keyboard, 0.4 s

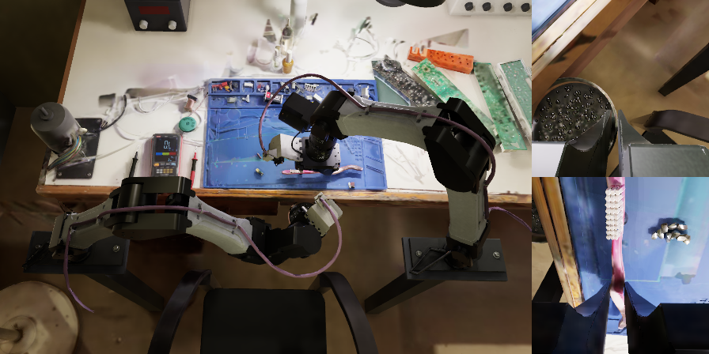R 150 979 446, -8 100 -6, -2 5 100, 14. L 134 1037 320, 68 50 54, 62 2 -79, 6. Camera 1006, 1 92 40, 100 -1 0

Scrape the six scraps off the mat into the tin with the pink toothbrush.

R> s6 x14 L> r1 x6
